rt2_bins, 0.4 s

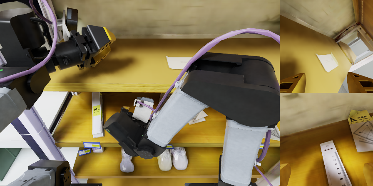R 264 7 70, 96 -10 -26, -16 -97 -18, 85. L 247 89 350, 60 -80 -1, -50 -39 77, 45. Camera -155 6 526, 76 1 -65, 0 -100 -1

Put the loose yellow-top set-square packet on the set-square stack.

0 124 81 124 111 135 119 20 128 128 128 128 128 128 130
